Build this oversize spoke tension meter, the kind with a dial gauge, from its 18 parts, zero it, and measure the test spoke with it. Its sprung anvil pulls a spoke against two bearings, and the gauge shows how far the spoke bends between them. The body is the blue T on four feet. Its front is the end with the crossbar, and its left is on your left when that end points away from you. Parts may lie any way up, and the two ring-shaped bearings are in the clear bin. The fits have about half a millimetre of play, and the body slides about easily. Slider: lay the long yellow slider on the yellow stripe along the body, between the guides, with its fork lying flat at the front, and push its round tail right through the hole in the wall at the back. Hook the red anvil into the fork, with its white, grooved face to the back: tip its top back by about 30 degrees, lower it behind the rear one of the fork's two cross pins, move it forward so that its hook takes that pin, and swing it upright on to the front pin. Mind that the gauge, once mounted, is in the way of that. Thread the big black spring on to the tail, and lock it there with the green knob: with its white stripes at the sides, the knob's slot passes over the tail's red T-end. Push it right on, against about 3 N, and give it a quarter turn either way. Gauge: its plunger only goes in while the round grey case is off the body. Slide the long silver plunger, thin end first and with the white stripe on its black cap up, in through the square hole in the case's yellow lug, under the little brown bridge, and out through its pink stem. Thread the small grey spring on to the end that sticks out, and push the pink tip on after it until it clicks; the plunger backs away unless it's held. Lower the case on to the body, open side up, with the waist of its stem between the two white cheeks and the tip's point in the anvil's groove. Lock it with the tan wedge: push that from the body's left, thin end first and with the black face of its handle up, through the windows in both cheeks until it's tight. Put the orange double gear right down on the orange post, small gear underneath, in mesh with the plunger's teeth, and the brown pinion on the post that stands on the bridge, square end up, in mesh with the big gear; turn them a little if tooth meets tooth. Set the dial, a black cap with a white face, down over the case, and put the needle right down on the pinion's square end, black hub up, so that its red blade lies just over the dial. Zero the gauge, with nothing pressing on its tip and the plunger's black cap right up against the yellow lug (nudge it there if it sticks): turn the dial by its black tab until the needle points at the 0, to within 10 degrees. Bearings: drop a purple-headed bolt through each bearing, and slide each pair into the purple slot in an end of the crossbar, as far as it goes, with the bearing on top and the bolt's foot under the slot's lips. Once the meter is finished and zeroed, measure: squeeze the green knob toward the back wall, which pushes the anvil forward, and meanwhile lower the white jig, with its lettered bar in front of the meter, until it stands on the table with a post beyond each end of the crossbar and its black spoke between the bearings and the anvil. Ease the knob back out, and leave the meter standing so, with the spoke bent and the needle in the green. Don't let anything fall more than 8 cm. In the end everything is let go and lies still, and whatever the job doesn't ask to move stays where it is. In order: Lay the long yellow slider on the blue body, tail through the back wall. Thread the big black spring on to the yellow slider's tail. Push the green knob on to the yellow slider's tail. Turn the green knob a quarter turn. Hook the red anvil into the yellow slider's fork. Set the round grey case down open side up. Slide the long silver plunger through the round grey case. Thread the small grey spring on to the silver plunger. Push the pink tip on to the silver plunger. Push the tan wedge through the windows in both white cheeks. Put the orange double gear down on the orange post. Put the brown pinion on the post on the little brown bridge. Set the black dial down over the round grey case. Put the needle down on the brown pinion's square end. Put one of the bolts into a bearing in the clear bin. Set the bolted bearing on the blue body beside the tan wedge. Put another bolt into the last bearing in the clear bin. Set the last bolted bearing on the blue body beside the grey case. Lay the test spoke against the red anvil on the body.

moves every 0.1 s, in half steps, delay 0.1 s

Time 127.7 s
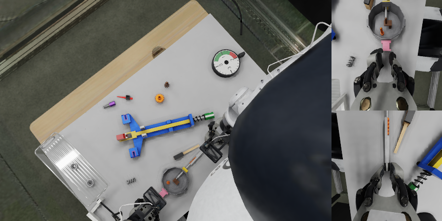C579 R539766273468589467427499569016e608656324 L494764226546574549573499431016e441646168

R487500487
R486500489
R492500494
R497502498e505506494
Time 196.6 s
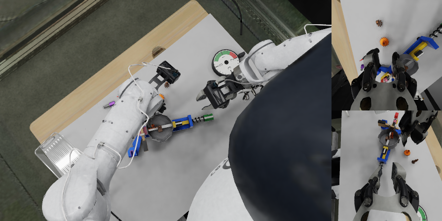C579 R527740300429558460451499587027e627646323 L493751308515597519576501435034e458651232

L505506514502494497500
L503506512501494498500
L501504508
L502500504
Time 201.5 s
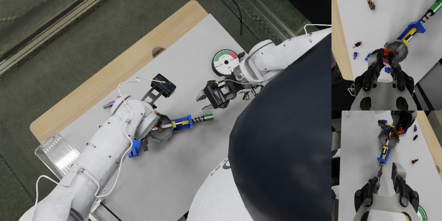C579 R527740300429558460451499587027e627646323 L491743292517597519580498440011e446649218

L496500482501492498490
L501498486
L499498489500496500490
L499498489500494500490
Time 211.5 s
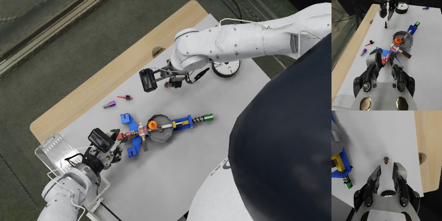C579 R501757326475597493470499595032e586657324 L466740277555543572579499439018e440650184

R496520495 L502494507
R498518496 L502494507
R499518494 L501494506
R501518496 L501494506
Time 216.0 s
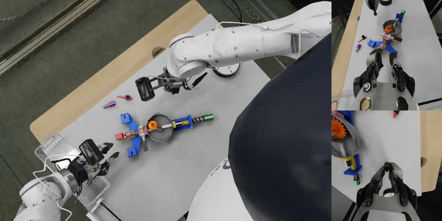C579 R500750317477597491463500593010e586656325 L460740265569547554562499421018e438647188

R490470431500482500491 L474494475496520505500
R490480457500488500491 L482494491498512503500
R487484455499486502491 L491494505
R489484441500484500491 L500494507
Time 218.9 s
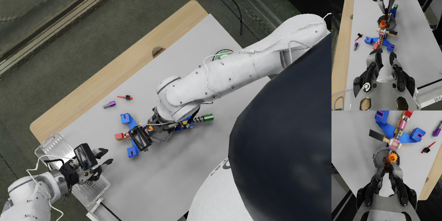C579 R495745284479597485443500582010e578661320 L456739261574550546553499415018e436645192

R500514500
R500510500
R501504498
hold
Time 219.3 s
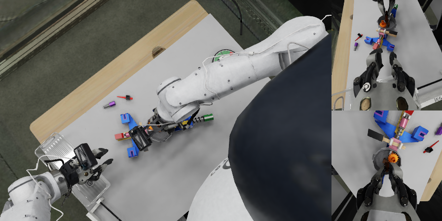C579 R495747284479597485443501582010e578662319 L456739261574550546553499415018e436645192

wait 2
R500508500
R500514500
R500516500
R500512500
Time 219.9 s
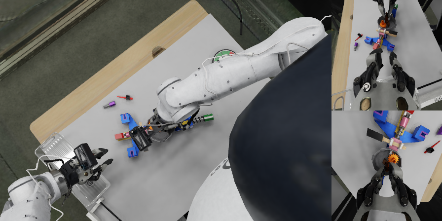C579 R495749284479597485443501582010e578662319 L456739261574550546553499415018e436645192

R500506500
hold
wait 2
R500502500500502500514
R500502500500502500509
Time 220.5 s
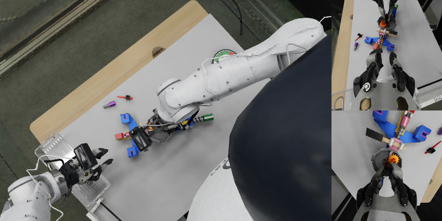C579 R495749284479597485443501582011e578662319 L456739261574550546553499415018e436645192

R500502500500500500506
hold
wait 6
R506470505 L498506516489490504500
R513442510 L496514532477480507500
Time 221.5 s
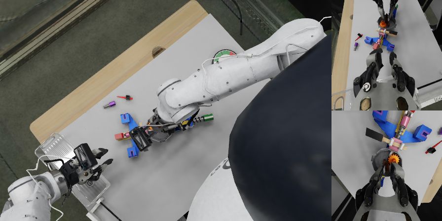C579 R495749284479597485443501582019e578662319 L456740261572552546555498416018e436644191

R527450531501504498508 L502510537475478506500
R543472546502504497508 L502508534478478506500
R535488537502502497505 L504504521486486505500
R535496537502502497506 L505504516489488504511
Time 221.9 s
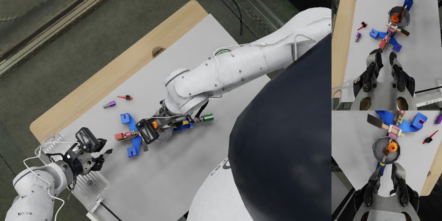C579 R501741290481597486444501583026e585658323 L454743268561563547568488428018e435643190

R546502543502504497505 L500510520486484505511
R555506553504506495500 L503510522485484503507e497492510
R554506551504504495500 L505510524485482503511e496492512
R554506551504504495500e552492505 L502508524485482506510
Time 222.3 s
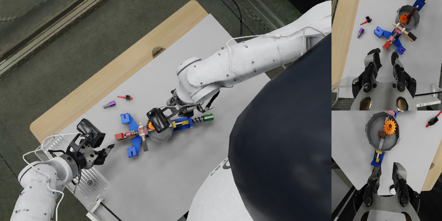C579 R512742300484598488446501584031e594655326 L454745273552571548578483440033e435642191

R554506551504504495500e552492502 L503508522488482506506
R556508548501504496500 L503508525488482506500
R555508550502504497500 L502508527488480506500
R554508551504504495500 L504506528489480504500
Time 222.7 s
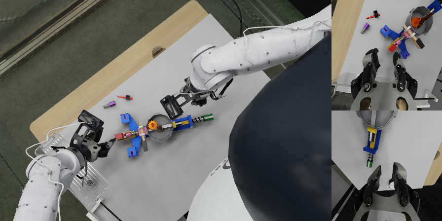C579 R521744309486599490448501585031e602653327 L453747277542577547586482453038e435642192

R556506548504504495500 L503506525489482504507
R555506550504504495500 L503508525491480505507
R557508551502504494500 L502508527491480505505
R555508553504504495500 L506510525489480504513
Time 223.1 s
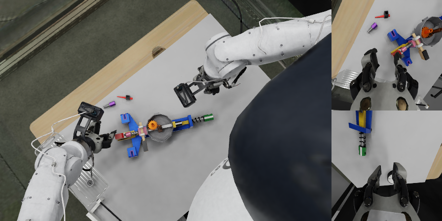C579 R534745319489599492450501587031e611649328 L452749284530583547594483471045e436644195

R556506555505504494500 L506510525492478504512
R555506553505504494500 L507510523492478504507
R554506551504506495500e534490491 L506512522492478504500
R557506551504506495500e533492490 L506510525494478505500
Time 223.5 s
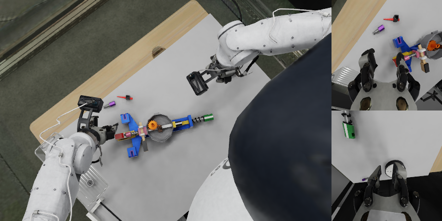C579 R545747330493600496452500588031e617645327 L451751289518587546598486489057e438646199

R555508550504506495500 L504512521494478505500
R557508551504504495500 L504512521494478505500
R557508551504504495500 L503512522494478505500
R558508552502504494500 L503512522494478505500
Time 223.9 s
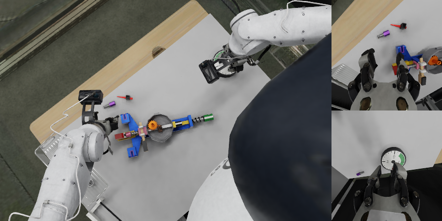C579 R554748339495600498454500589031e622643326 L451753293507589544599490504057e440649203

R553508549502504494500 L501512521496478505507e522526514
R546506543504504495500 L504510518499480504507e520524510
R534502534 L506510512499484502500
R529502528502504497500 L504508511499488502500
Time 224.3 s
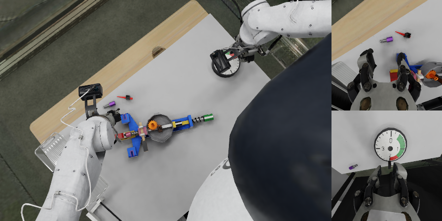C579 R565750348499600499455500590031e625641326 L451755298496590543598494520063e444653207

R525502524 L501506508499490502500
R518500519 L502506504499494502500
R510500510 L501506506499490502500
R504498505 L500508510498488503500
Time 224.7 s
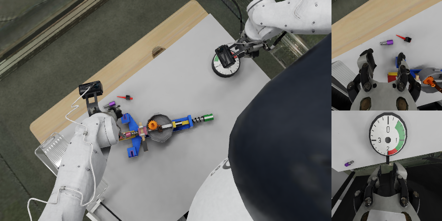C579 R568750351500600500457500590031e626640326 L450756300491591542596497527063e446654209

L503508512499488502500
L504508511499488502500
L501508508499486504500
L503506510500488503500
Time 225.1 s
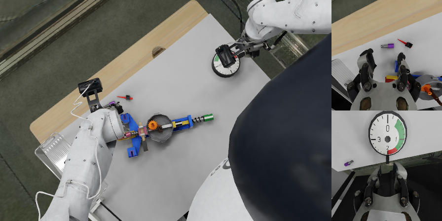C579 R568750351500600500457500590031e626640326 L450757302486591540594499535063e448656212

L505506504
L503504500
L502504497
hold
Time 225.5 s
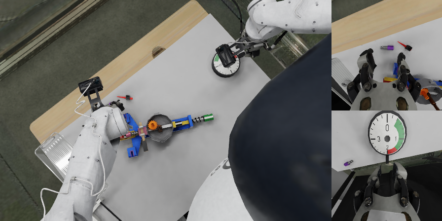C579 R568750351500600500457500590031e626640326 L450757303483590540592500538063e451657214

hold
L499516504
L498528509
L500528507
L501524506498502499500
L501520506
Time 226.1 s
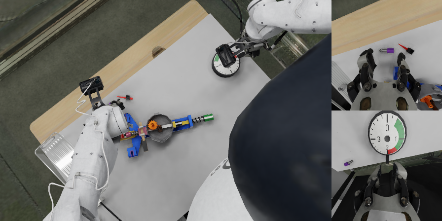C579 R568750351500600500457500590031e626640326 L450762305484590540592500538063e453659216

L499516504
L499516502
L499516502
L502516501
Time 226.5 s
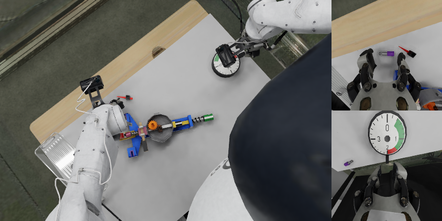C579 R568750351500600500457500590031e626640326 L449765307484590540593500538063e456660219

L502514501
L503508500
L502504497
L504502498
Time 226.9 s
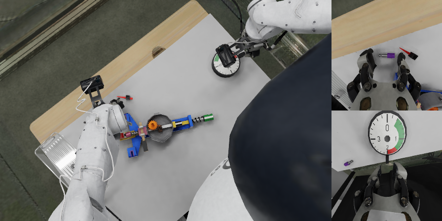C579 R568750351500600500457500590031e626640326 L449766307484590539593500538063e457660220

L504502498
L504502498
L504502498
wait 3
L500500500500500500460
L500500500500500500460
L500500500500500500460
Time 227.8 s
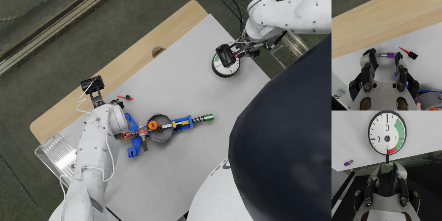C579 R568750351500600500457500590031e626640326 L449767307484591539593500538044e457660220

L500500500500500500460
L500500500500500500460
L500500500500500500460
hold
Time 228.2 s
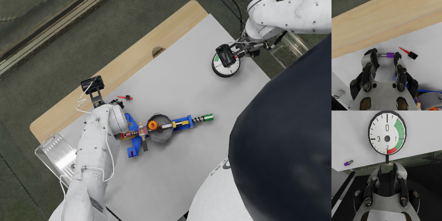C579 R568750351500600500457500590031e626640326 L449767307484591539593500538044e457660220

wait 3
L500476500
L500450500
L521450511500506500490
L545462520500512500490
L564480522500516500490
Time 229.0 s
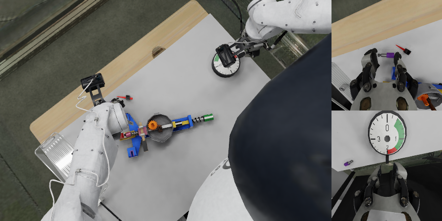C579 R568750351500600500457500590031e626640326 L452760307485591539593500536044e453658218

L567490524503516500490
L565496520501516498490
L565498520500516500490
L570498521500516500490
